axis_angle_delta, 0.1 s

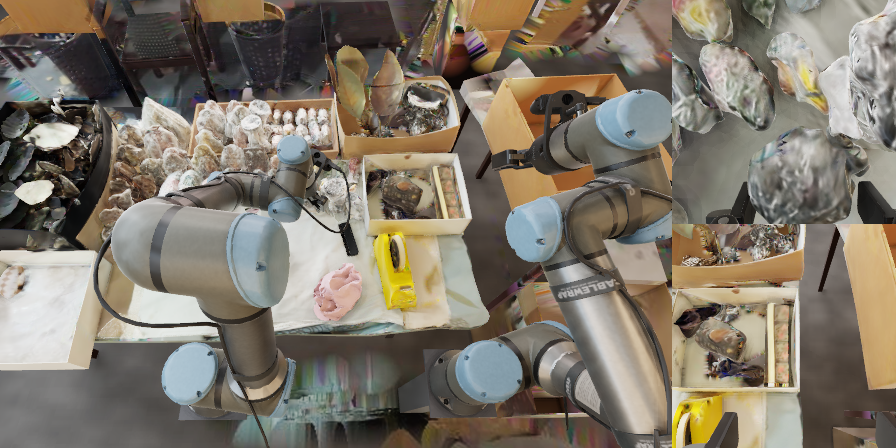R 371 -366 407, 46 -1 -89, 2 -100 2, 88. L 503 84 44, 14 -9 -99, -56 -83 0, 69. Camera -108 22 1032, 48 -2 -88, -1 -100 1

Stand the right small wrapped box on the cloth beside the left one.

left position: -0.5 0.7 1.5; rotation: -0.76 -0.20 -0.62 0.1; gripper: 2.8
